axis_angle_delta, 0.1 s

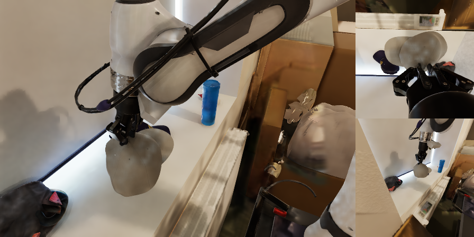R 566 127 286, 21 0 -98, 0 100 0, 26. Camera 235 472 670, 38 -73 -57, -88 -47 0

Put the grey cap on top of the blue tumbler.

position: -1.2 -3.6 2.7; rotation: 0.83 0.09 0.56 0.6; gripper: 0.0
